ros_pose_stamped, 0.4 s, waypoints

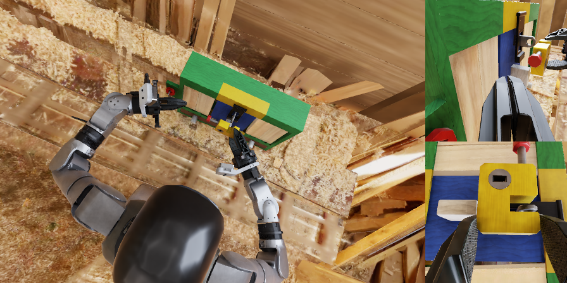R 317 -34 178, 64 77 -2, 2 1 100, 50. L 314 133 206, 55 -83 1, -83 -55 -1, 0. Camera 71 32 857, 28 -3 -96, 46 -87 16
right_pose: {position: {x: 0.3171, y: -0.0340, z: 0.1783}, orientation: {x: 0.245, y: 0.669, z: 0.661, w: 0.236}}
right_gripper: {position: 0.0501}
left_pose: {position: {x: 0.3142, y: 0.1328, z: 0.2064}, orientation: {x: 0.619, y: -0.337, z: 0.626, w: 0.333}}
left_gripper: {position: 0.0000}

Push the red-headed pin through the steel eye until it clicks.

right_pose: {position: {x: 0.3174, y: -0.0325, z: 0.1826}, orientation: {x: 0.244, y: 0.664, z: 0.666, w: 0.237}}
right_gripper: {position: 0.0076}
left_pose: {position: {x: 0.3143, y: 0.1329, z: 0.2065}, orientation: {x: 0.619, y: -0.337, z: 0.626, w: 0.333}}
